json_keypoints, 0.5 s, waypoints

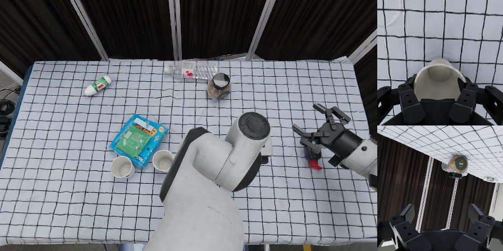R 553 -376 185, 72 66 -21, -69 70 -19, 85. L 442 -162 62, 0 0 -100, -100 -4 0, 61. Camera 261 -35 858, 35 2 -94, 3 -100 -1
{"right": {"points": [466.6, -455.0, 210.0, 589.6, -412.5, 195.0, 517.1, -339.2, 175.2]}, "left": {"points": [441.3, -162.5, 181.9, 401.2, -163.9, 61.8, 482.0, -160.4, 61.9]}}

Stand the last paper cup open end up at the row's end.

{"right": {"points": [466.7, -455.0, 210.2, 589.7, -412.6, 195.0, 517.2, -339.3, 175.2]}, "left": {"points": [440.6, -161.8, 230.8, 388.6, -164.1, 110.7, 493.2, -159.5, 111.0]}}
